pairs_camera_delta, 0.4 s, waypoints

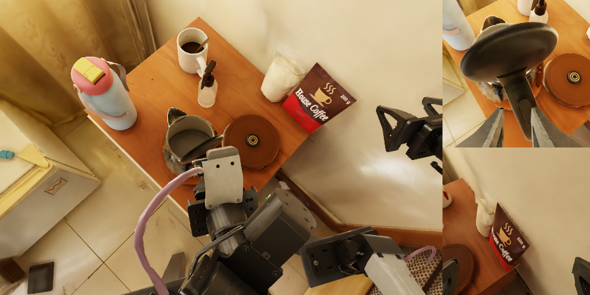R 327 -70 473, -25 -67 70, 97 -18 17, 90. L -16 54 461, -23 -50 83, 97 -18 16, 21. Camera 710, 11 -24 -97

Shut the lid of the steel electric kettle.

L: position x=+9 y=-12 z=-1 rotation rx=+2.4 ry=-1.0 rz=-0.8 grip=-1
